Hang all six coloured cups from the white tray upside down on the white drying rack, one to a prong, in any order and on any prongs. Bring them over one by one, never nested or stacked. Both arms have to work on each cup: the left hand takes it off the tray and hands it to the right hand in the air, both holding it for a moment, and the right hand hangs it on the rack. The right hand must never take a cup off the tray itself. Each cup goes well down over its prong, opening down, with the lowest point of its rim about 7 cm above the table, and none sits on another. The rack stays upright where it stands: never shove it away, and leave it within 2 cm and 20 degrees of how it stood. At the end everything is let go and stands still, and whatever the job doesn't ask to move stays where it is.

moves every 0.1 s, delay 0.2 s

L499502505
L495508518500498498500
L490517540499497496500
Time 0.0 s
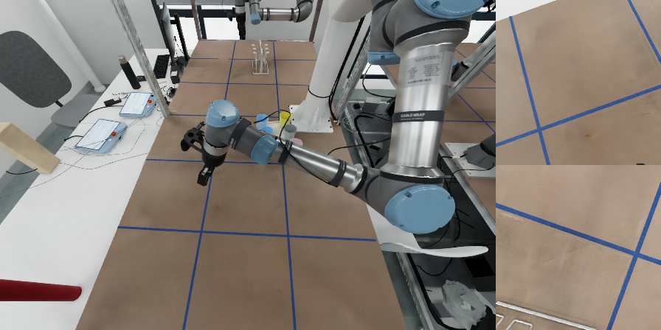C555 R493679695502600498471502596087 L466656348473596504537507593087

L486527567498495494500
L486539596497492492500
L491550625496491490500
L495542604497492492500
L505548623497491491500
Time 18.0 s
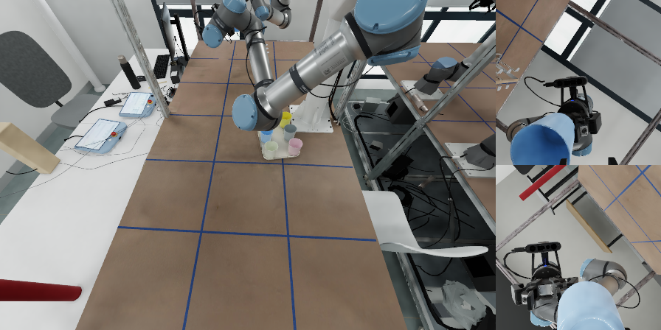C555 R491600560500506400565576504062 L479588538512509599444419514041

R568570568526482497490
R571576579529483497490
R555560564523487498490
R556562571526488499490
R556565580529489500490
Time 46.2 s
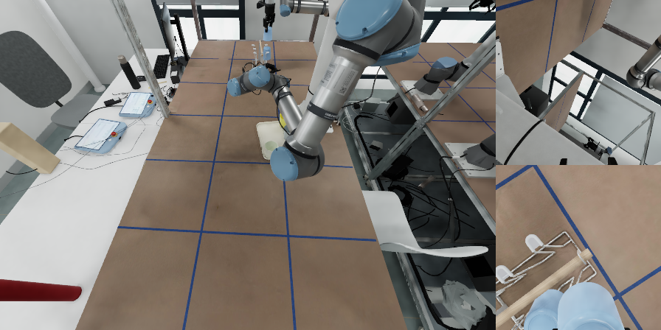C555 R547667699500600500558500581062 L548644495574521563480416551041

L528581397485529530500
L518563419488522524500
L508563420489521527500
L497562422489519529500
L488564420489519533500
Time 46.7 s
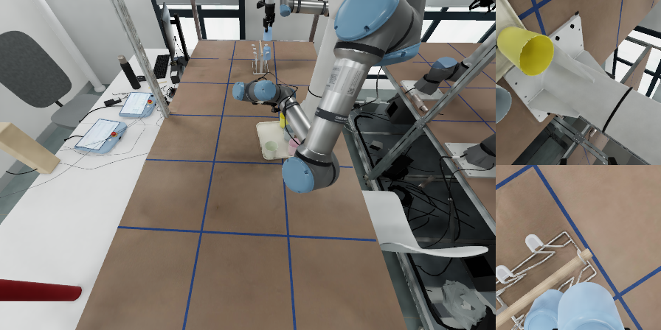C555 R547667699500600500558500581062 L558665467580548536517424563041

L478564420489518536500
L469559425490516538500
L461552432492513539500
L456543440493510538500
L452534449495508537500
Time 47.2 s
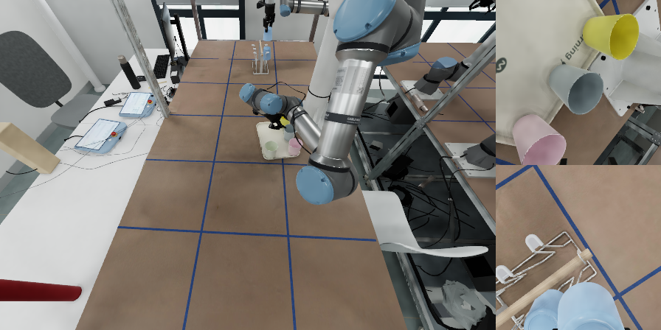C555 R547667699500600500558500581062 L555684444564575515552443564041

L451525457497506535500
L452517465498504533500
L455510472499503529500
L460504478500502526500
L465501483501501522500
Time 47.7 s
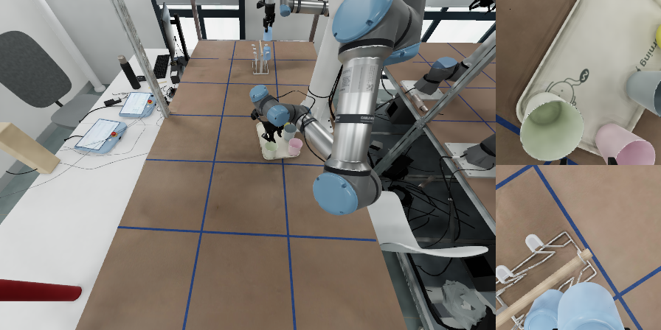C555 R547667699500600500558500581062 L541695428532594506574471560041

L472498488501500517500
L480498492501500512500
L487498495501500508500
L493498497500500505500
L496498499
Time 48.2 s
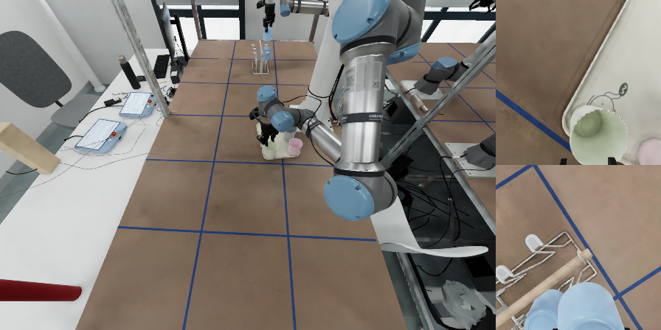C555 R547667699500600500558500581062 L531696423512599506579487560041

L498499500
hold
hold
hold
R500506500 L499503500
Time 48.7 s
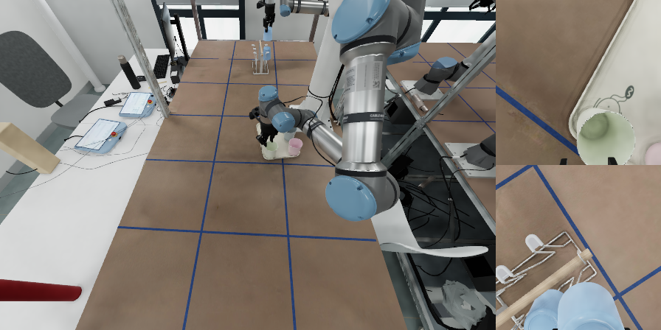C555 R547667699500600500558500581062 L530696423508599506580490560041

R500512500 L499507500
R501518501 L498511500
R501520501 L498514499
R501522501 L498515499
R500523500 L499516500
R500524500 L499516500
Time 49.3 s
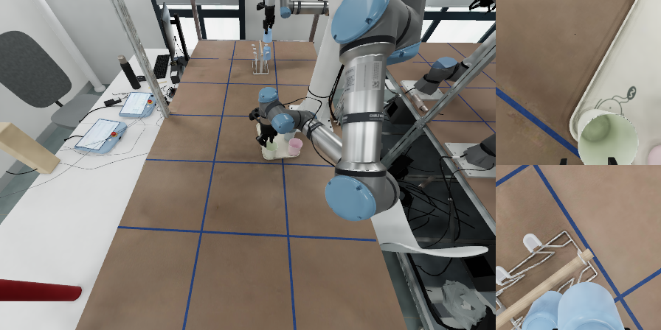C555 R547670699500600500558500581062 L530698423508599506580490560041

R499523500 L499516500
R499524500 L499516500
R499524500 L499516500
R499524500 L499517500
R500523500 L499516500
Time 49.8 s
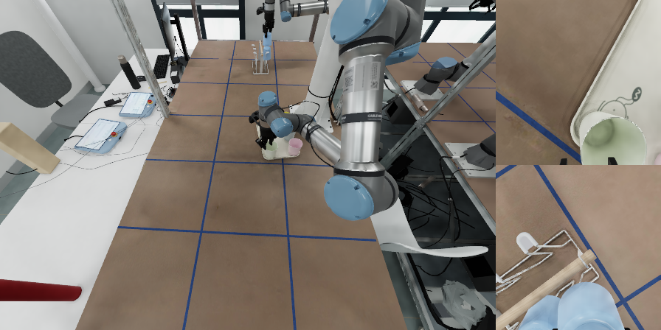C555 R546677699500600500558500581062 L529702423508599506580490560041

R500523500 L500516500
R500524501 L500517500
R499524501 L500517500
R499524501 L500516500
R499523500 L499516499
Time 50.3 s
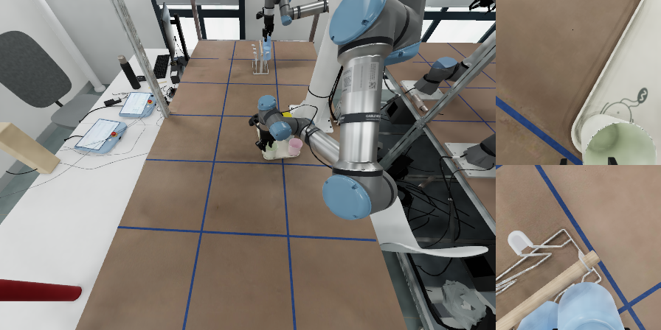C555 R546684699500600500558500581062 L529707423508599506580490560041

R499523500 L499515499
R499522500 L499513500
R499520500 L500511500
R499517500 L500508500500500500460
R499513500 L500506500500500500460
